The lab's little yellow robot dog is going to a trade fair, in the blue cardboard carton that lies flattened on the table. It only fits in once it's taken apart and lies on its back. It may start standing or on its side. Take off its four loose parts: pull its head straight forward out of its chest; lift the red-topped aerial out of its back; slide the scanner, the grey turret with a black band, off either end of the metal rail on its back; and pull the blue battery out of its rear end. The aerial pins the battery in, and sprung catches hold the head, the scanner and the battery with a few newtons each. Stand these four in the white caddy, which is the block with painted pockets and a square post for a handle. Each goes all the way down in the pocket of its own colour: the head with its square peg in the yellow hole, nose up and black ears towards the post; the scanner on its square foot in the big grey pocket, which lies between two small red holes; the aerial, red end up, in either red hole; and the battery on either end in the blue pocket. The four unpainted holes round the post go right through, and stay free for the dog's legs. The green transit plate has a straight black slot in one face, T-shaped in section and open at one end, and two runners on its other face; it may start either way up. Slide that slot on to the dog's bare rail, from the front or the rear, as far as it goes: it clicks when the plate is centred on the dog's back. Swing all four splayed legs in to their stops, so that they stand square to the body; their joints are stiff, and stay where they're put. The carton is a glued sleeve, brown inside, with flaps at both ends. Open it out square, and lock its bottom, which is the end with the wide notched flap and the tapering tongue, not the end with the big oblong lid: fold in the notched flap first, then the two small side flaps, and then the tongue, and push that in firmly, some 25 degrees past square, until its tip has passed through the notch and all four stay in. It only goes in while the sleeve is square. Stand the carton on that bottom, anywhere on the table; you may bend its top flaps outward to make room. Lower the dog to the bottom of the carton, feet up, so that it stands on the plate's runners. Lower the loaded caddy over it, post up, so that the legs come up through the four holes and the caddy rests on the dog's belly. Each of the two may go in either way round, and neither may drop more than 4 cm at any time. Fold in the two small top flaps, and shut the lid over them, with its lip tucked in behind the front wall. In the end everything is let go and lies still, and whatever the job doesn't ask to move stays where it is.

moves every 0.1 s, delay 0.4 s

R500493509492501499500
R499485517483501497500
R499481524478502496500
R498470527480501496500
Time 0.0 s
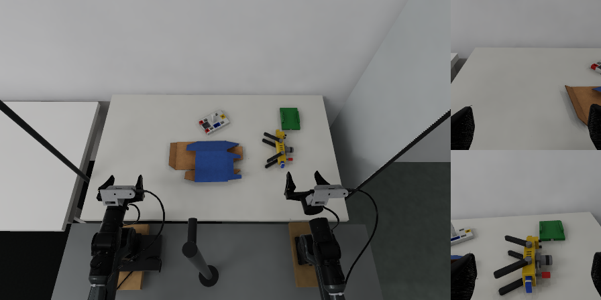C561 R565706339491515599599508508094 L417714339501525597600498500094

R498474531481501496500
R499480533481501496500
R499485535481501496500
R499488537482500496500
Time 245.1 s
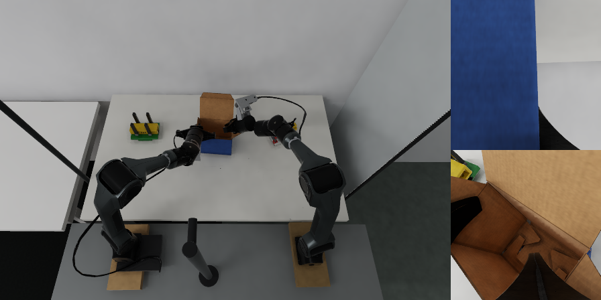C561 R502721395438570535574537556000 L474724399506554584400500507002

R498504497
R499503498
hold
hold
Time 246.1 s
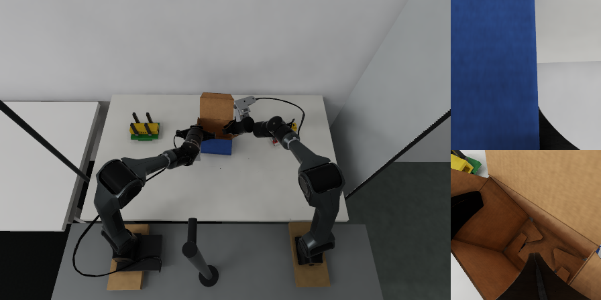C561 R501722394438571534573537557000 L474725399506554584400499507007

L506489501502502498500
L506489501502501498500
L506475500503501497500
L505462500503501496500
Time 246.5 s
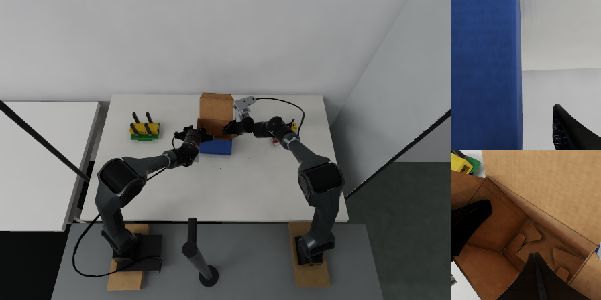C561 R501722394438571534573537557000 L472727399504556583400499505037

L503462500503500496500
L495469499501498498500
L489478496498498500500
L483485497498498501500
L480488501
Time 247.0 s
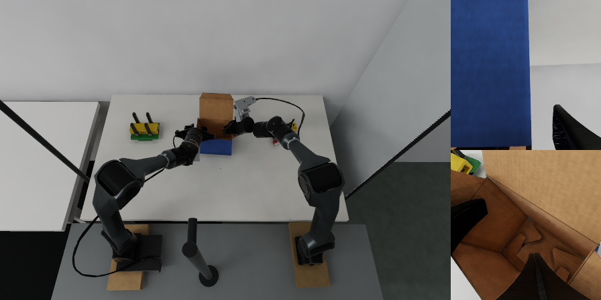C561 R501722394438571534573537557000 L474722398506555583400500507037

L482492503
L485497502500499500500
L490500501
L490501502
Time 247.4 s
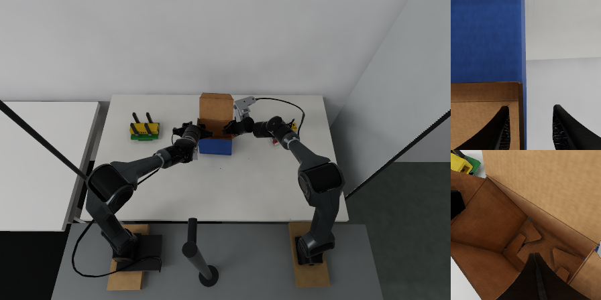C561 R501722394438571534573537557000 L472717397506557582400499507037

L490502502
L490501502
L491502503
L491503504502500498500
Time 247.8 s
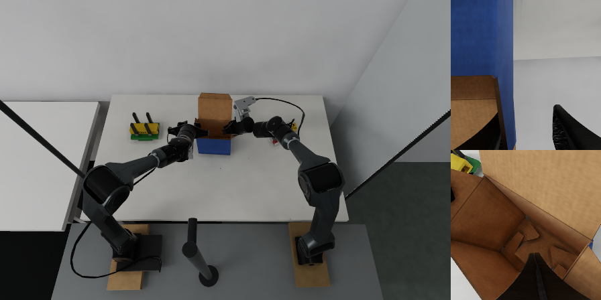C561 R501722394438571534573537557000 L468717397504557582400499506037

L492502504
L493501503
L494500503
L494500502
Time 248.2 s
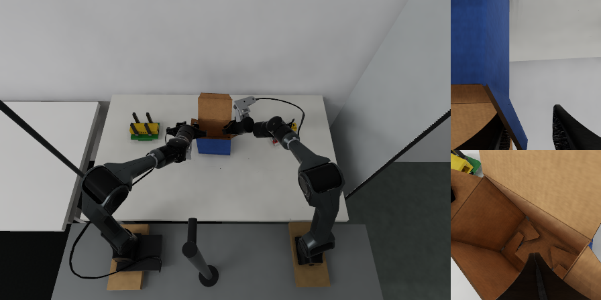C561 R501722394438571534573537557000 L466718397506557582400499508037

L494500502
L494500502
L494499502
L495499501
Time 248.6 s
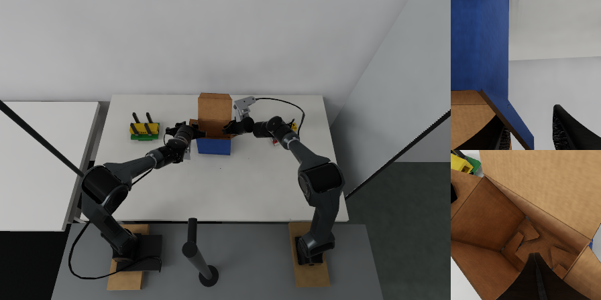C561 R501722394438571534573537557000 L466718397507556582400500509037

L496499501
L498499501
hold
hold
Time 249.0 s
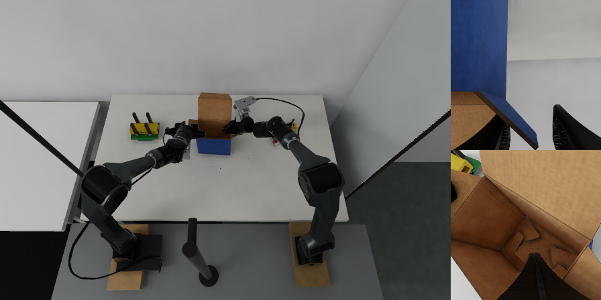C561 R501722394438571534573537557000 L465718397507556582400500508037

hold
hold
hold
hold
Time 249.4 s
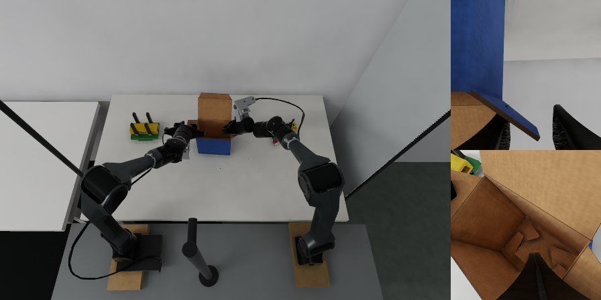C561 R501722394438571534573537557000 L465718398507556582400500508037

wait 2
R507476499502501501500 L502480490501500499500
R514452497504502501500 L505461480503501497500
R525447494502503501500 L500462478501501499500
R531451491499504500500 L498474480499501500500
R530467491497504499500 L497489486497500501500
R534485499501504498500 L497496493497497496500
R539496506506503497500 L497500499497495490500
R537501509508503498500 L499500502498495488500
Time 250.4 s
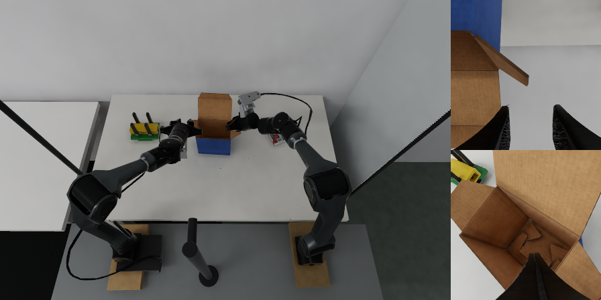C561 R506712392438570535573537557000 L462708393504554584400501504037

R537507512508504497500 L499500504498494486500
R537510515508505497500 L500500505498494485500
R536511517509507497500 L501499505499494485500
R538513517508508497500 L501498506499494485500
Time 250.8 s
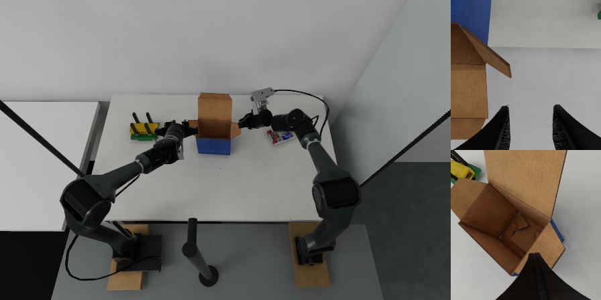C561 R517707390441572536576534556000 L458706391500556583400504497037

R539514517507509496500 L501498506500494484500
R539513516506509496500 L502497506500494484500
R540514515506509495532 L503497506500494484540
R541515514505509495532 L504498506500495483540
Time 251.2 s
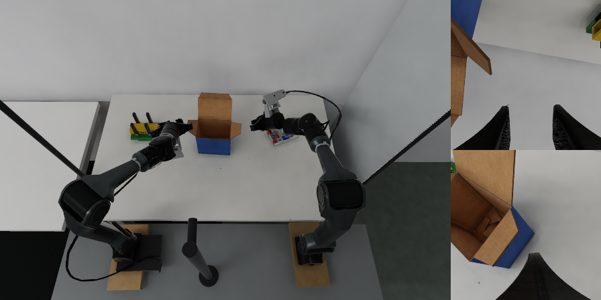C561 R528711393445572543579527556000 L453707392496559581402515484037

R541516513504509494523 L505497506501495483538
R543515513504510494505 L505497507501495483518
R544516512503510493500 L506497507501494483506
R544517511502510494500 L506497507501495483500
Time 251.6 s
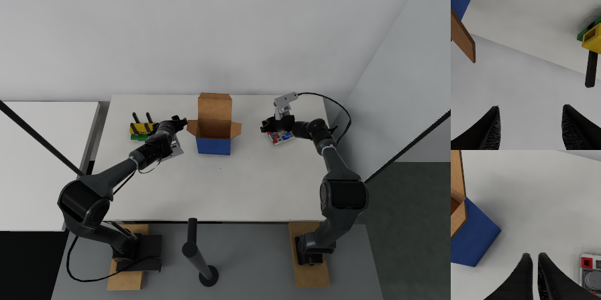C561 R540716396453572551584518552018 L448707393493560579408527471061

R545517511502510492500 L505497507502493481500
R547517510502510491500 L503497508502492479500
R534513508501508493500 L507497507502495483500
R521510505500505496500 L507496507502495482500
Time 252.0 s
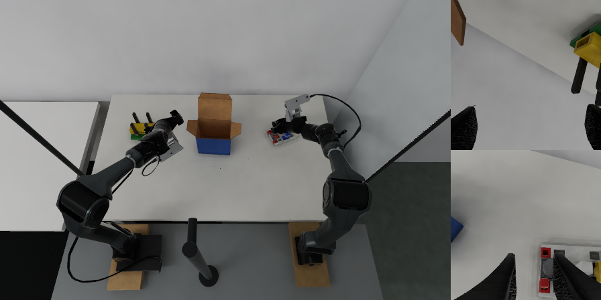C561 R553719399463572559589509545032 L445707393491562578417538460089

R510508503499503498500 L506496508502493480500
R506508502 L504495509503491477500
R505508502 L503495510503489476500
R505508502 L504495510504489476500
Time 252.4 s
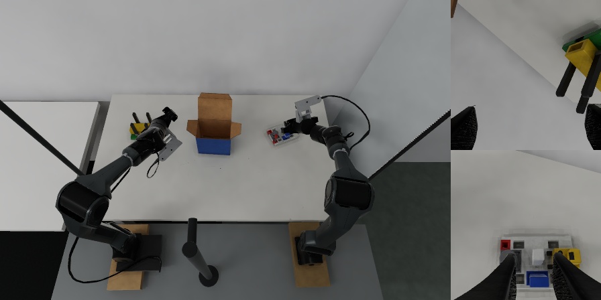C561 R565722401473572563592501538032 L440708394489564576429549449089

R504506501 L504495510504489476500
R503503500 L504495510505489476500
R502501500 L505494511505489475500
L506493512506489475500
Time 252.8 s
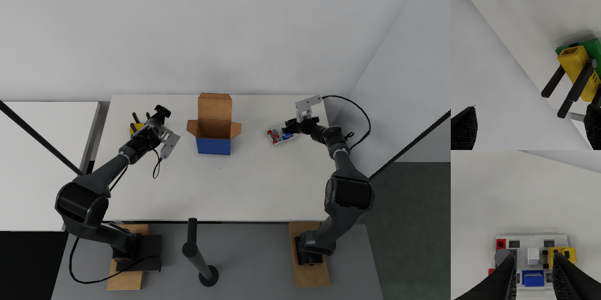C561 R566723401474573564593500537032 L436708394487567573448559438089

L506493512506489475500
L506493512506489475500
L506493513507489475500
L506492513507489475500
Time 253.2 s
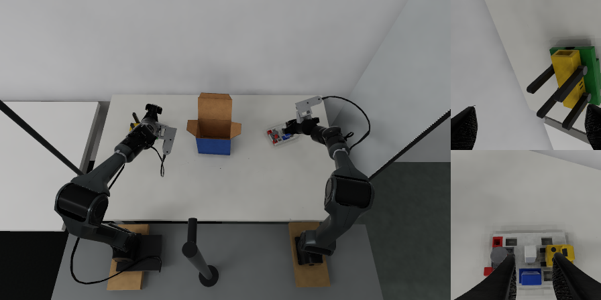C561 R567724401475574563593499537032 L431709394486569571474566430089

L507491514508488476500
L507491515508488476500
L506491515509488476500
L505491516508488476500
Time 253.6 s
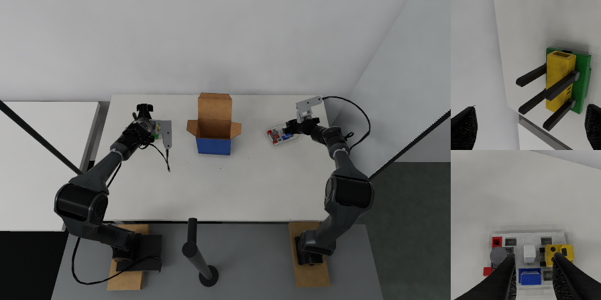C561 R567724402475574563593500536032 L427710394486572568501569428089

L506492516509487475500
L506491517509487476500
L505492517509487476500
L505492518510487476500
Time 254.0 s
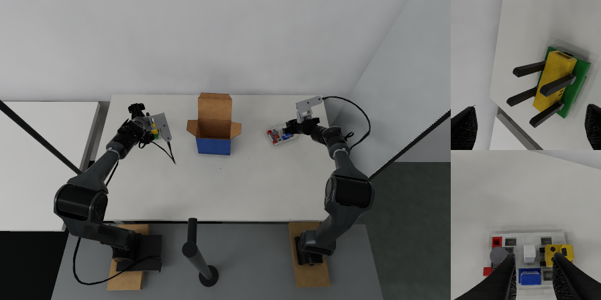C561 R567724402475574563593500536032 L424711394487574566527567431089

L505492519510486476500
L504492520510486477500
L503493520510486477500
L503494520510485477500
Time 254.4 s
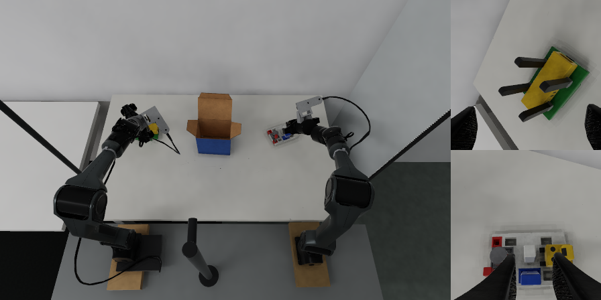C561 R567724402475574563593500536032 L421711394488575565552560439089

L503493521510485477500
L502493522511485477500
L501492522511485478500
L500492522511484478500
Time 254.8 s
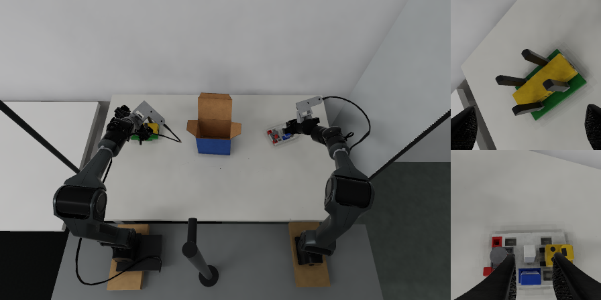C561 R567724402475574563593500536032 L418712394490577563574549453089

L500492522511485479500
L502491522511489484500
L502491522511490485500
L500491523512489484500
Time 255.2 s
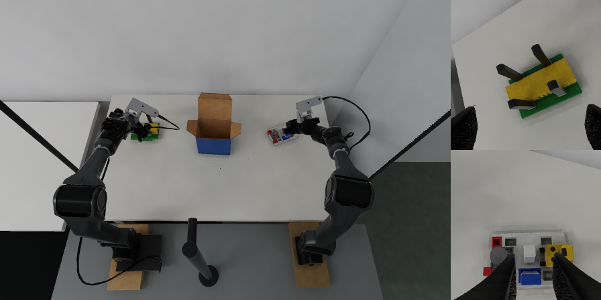C561 R567724402475574563593500536032 L415713395492578562589533469089

L500490523512489485500
L501490523512487484500
L502490523512486482500
L503489523512490486500
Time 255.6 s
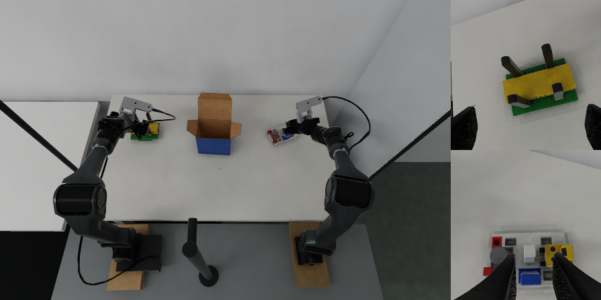C561 R567724402475574563593500536032 L413714395494579561596520483089

L504488523512494491500
L504487522512497495500
L503487522511498496500
L503488522511499497500
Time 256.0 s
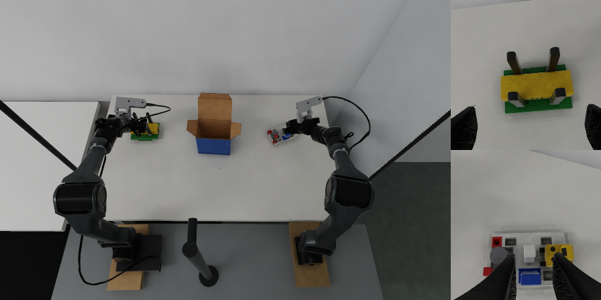C561 R567724402475574563593500536032 L412714395496579561600507497089

L503488522511499497500
L503489519510500498500
L502489515509500499500
L501490511507500500500
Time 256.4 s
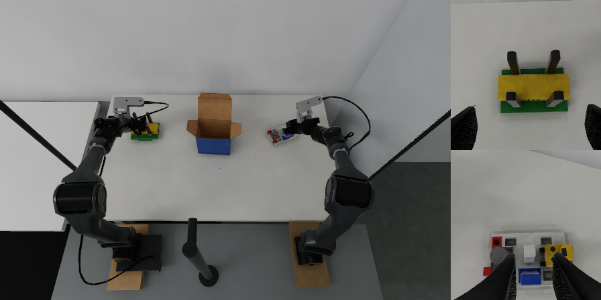C561 R567724402475574563593500536032 L412714396497579562600503501089

L500492508505500500500
L500495505503500500500
L500498502
hold
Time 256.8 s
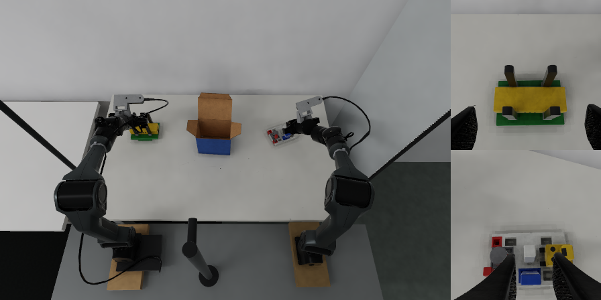C561 R567724402475574563593500536032 L413713399498575566600500502089

hold
hold
hold
R497511503499499500500 L500513508
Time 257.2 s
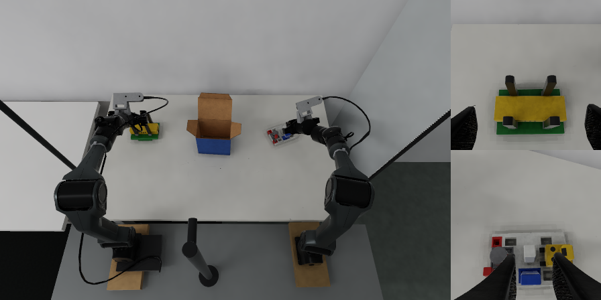C561 R567724401475574563593500536032 L413711401498573569600500502089

R495522505 L500526516498501500500
R493529507498498500500 L501534521497501500500
R492527506 L501529518
R492522505 L501520518
R492517505 L501513517
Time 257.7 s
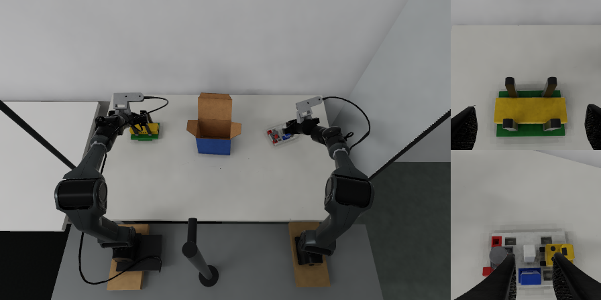C561 R567725402476574563593500536032 L413713402498573569600500502089

R492513505501498501500 L502509516
R491511504501497501500 L502507514
R491508502500497501500 L503505511502501500500
R491506501500497501500 L503502509
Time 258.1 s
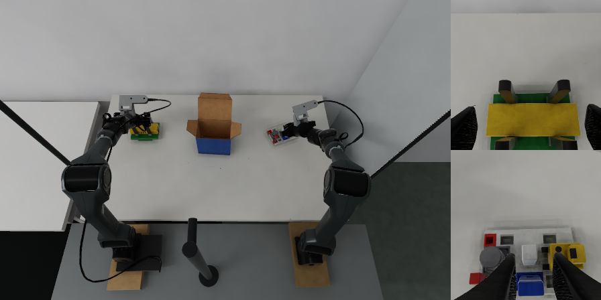C561 R566734404476575562593500536032 L412724408498575566600501502089

R491504502501497501500 L503500508
R491503503502497501500 L502499508
R491503504503497501500 L502498508503501500500
R490503505503497501500 L502498508503501500500
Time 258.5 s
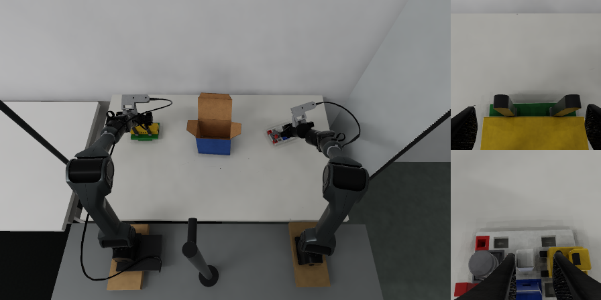C561 R566738406476575562593500536032 L412729412498575566600500502089

R490501503502497501500 L502497506
R491500500501497501500 L502495504
R491498499501497502500 L502493502
R491497499501497502500 L502492502
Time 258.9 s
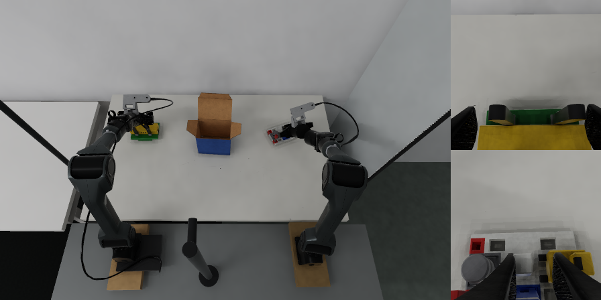C561 R566740408477574563593499536032 L413731414499575567600501501089

R491496498501497502500 L502492502
R491496498500497502500 L502493501
R491497498500497502500 L502494500
R492497498500497502500 L501495500
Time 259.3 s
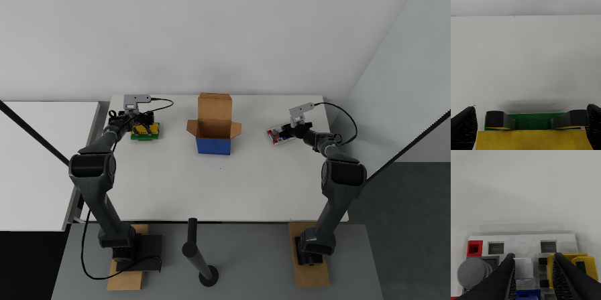C561 R566741408477574564593498536032 L413731415499574567600501501089

R493497498 L501495500
R495497499 L500495500
R497498499 L500496500
R499498500 L500497500
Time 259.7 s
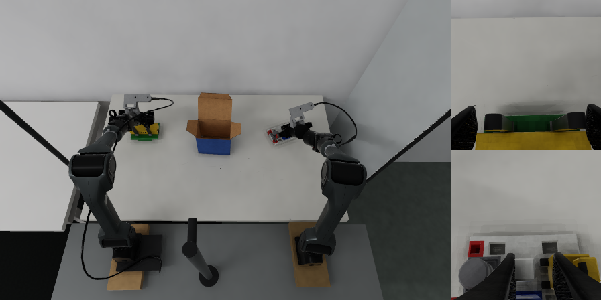C561 R566741408477573564593498536032 L413731416499574567600501501089

R500498501
R500498501
R501498501
R501498501
